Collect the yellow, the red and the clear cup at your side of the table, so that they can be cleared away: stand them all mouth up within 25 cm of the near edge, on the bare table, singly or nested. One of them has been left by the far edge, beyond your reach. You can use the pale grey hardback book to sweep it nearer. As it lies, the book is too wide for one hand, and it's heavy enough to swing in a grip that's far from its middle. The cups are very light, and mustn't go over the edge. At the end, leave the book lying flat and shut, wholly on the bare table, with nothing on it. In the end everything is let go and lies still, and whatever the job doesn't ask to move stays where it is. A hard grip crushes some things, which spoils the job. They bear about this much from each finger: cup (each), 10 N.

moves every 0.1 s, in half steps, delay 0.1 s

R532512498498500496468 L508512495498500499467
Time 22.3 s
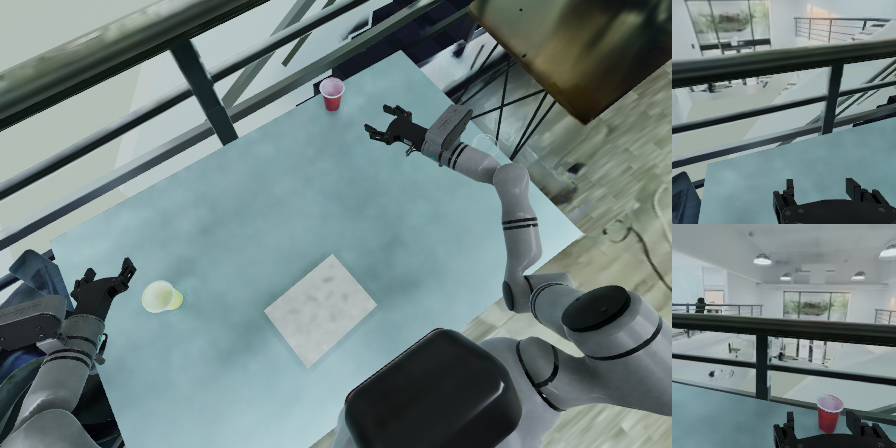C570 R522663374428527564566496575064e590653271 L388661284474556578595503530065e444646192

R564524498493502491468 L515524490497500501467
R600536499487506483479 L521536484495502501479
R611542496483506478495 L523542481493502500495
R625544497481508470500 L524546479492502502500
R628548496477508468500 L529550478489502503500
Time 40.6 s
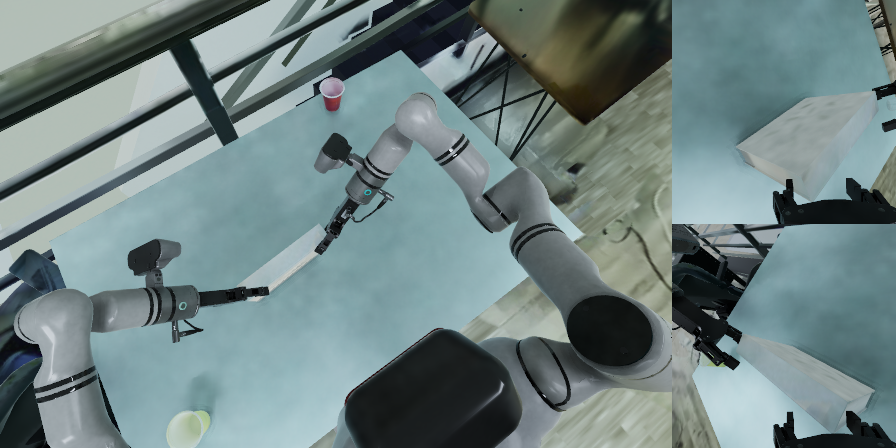C570 R491675302451577458521556580065e567628304 L457675274555581520581443510066e427620210

R466488506497496505500 L502488536506502494500
R464488509499496506500 L500490539505502496500
R466490506499496506500 L501490538506502497500
R469488505496498507500 L503488534508502495500
R474488496496498507500 L509488528506502494500
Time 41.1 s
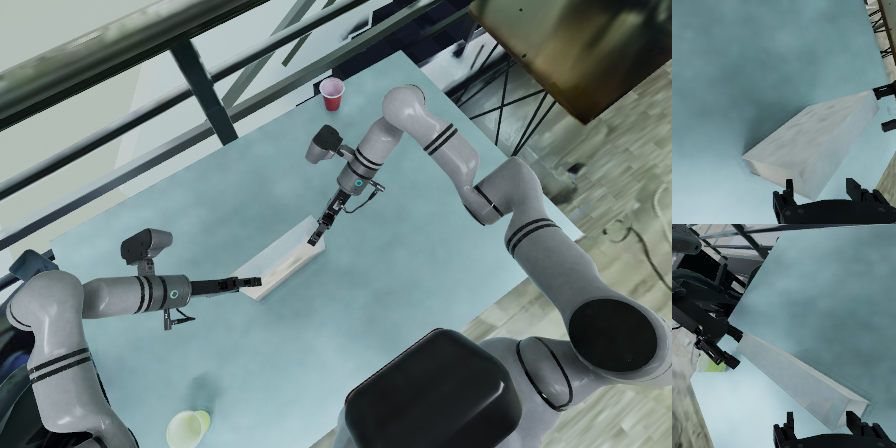C570 R487675307452577458520557580065e563624305 L452675279555581520581442510066e428617215

R481488489497498505500 L516488521505502496500
R486490485497496505500 L520490517505502496500
R486488485497496505500 L521488515508502495500
R486488485497496505500 L521488515508502495500
R486488485497496505500 L520488514506502494500
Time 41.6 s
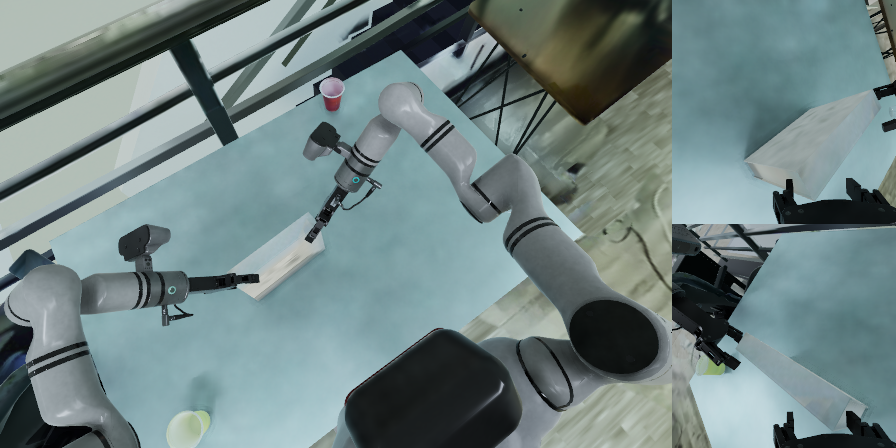C570 R486675308451577458521557580065e562623306 L452675279554581520582443510066e429616216

R486488485497498505500 L519488516506502494500
R486488485497498505500 L520488517506502494500
R487490483497496505500 L521488515506502494500
R487490483497496505500 L521488515506502494500
R486488485496496507500 L521488515506502494500
